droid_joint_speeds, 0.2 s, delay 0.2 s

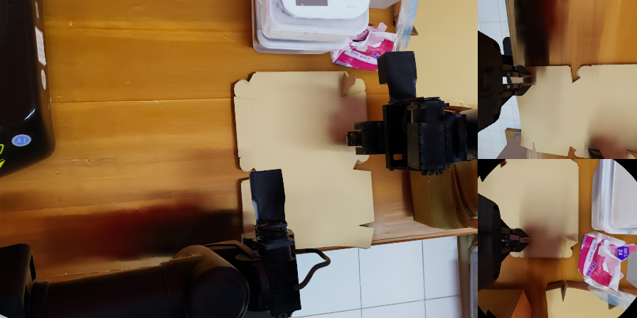R joints -29 -38 51 -90 -121 55 -76, 357 -185 40, 4 -5 -100, 6 -100 5, 0. L joints -26 35 -85 -117 118 4 72, 177 -10 31, 1 -21 -98, 7 -97 21, 13. Camera 307 199 700, 2 -24 -97, 0 -97 24

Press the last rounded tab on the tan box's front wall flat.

[-0.45, 0.25, 0.14, 0.65, 0.45, 0.06, 0.63, 1.00, 0.02, 0.00, 0.01, 0.01, -0.01, 0.00, 0.00, 0.89]
